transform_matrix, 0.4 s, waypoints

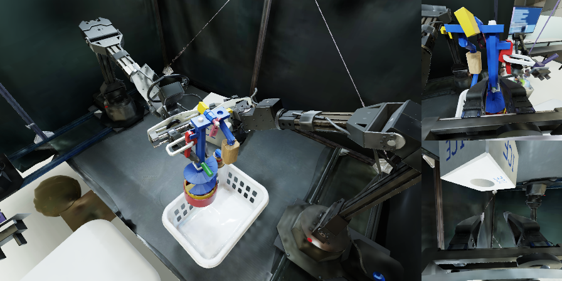R 138 -8 213, 45 78 -44, -88 47 -7, 46. L -136 -161 300, -29 -95 -9, -96 28 4, 18. Camera -345 -354 654, 54 42 -73, 62 -79 0
right matrix: -0.154 -0.880 0.450 0.138 -0.415 0.471 0.779 -0.008 -0.897 -0.066 -0.438 0.213; gripper: 0.046
left matrix: 0.011 -0.958 -0.287 -0.136 -0.101 0.285 -0.953 -0.161 0.995 0.039 -0.093 0.300; gripper: 0.018

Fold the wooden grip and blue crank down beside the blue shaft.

right matrix: -0.155 -0.879 0.450 0.138 -0.415 0.472 0.778 -0.008 -0.896 -0.066 -0.438 0.213; gripper: 0.047
left matrix: -0.021 -0.944 -0.330 -0.131 -0.089 0.331 -0.939 -0.207 0.996 0.010 -0.091 0.278; gripper: 0.000
